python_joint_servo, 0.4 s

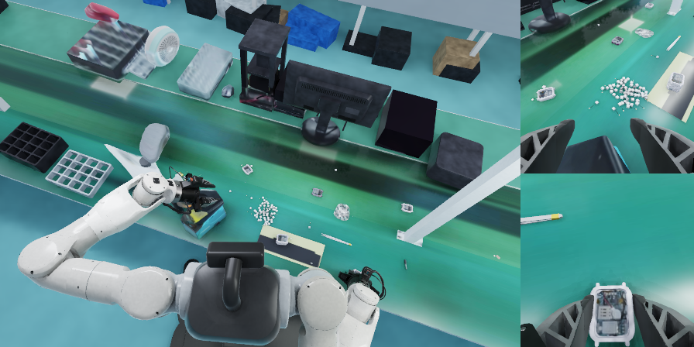R joints -154 -91 132 -134 34 42 3, 130 -434 12, 53 -27 -81, -46 -89 -1, 34. L joints -8 -10 19 -121 -64 24 -30, 379 116 202, 27 -71 -65, -94 -35 0, 51. Camera -109 -44 1219, 49 -1 -87, 1 -100 2
right.servo_j([-2.683, -1.594, 2.296, -2.334, 0.595, 0.726, 0.054])
right.gripper.move(0.034)
left.servo_j([-0.147, -0.175, 0.339, -2.109, -1.126, 0.422, -0.531])
left.gripper.move(0.051)

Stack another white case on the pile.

right.servo_j([-2.706, -1.601, 2.334, -2.390, 0.618, 0.766, 0.059])
right.gripper.move(0.000)
left.gripper.move(0.052)
